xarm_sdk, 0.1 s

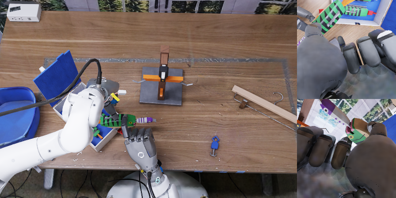R 422 114 162, 97 10 -23, -23 0 -97, 44, tips -75 -135 228, -75 -191 230, -35 -148 128, -15 -150 123, 1 -156 118. L 439 160 222, -29 6 -96, 95 17 -27, 48, tips -61 142 222, -61 199 222, -27 155 120, -5 155 118, 13 161 109. Camera 53 51 1195, 40 -1 -92, -1 -100 0
right.set_servo_cartesian([422.1, 114.4, 162.4, -103.0, 1.1, -84.3])
right.set_gripper_position(392)
right.move_thumb(-75.3, -135.1, 227.7)
right.move_index(-75.2, -191.0, 229.5)
right.move_middle(-34.7, -147.9, 128.2)
right.move_ring(-14.9, -150.1, 122.9)
right.move_little(1.1, -156.3, 117.6)
left.set_servo_cartesian([439.4, 159.9, 222.3, -164.0, -6.3, 98.4])
left.set_gripper_position(428)
left.move_thumb(-61.3, 141.7, 221.9)
left.move_index(-60.8, 198.9, 222.1)
left.move_middle(-27.1, 154.9, 119.8)
left.move_ring(-5.2, 155.0, 117.9)
left.move_little(13.0, 161.3, 109.2)

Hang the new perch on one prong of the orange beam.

right.set_servo_cartesian([421.9, 114.5, 162.4, -103.0, 1.0, -84.3])
right.set_gripper_position(0)
right.move_index(-75.1, -190.7, 229.5)
left.set_servo_cartesian([438.4, 149.7, 225.1, -165.4, -13.0, 91.4])
left.set_gripper_position(445)
left.move_thumb(-61.2, 142.0, 221.9)
left.move_index(-60.6, 198.4, 222.0)
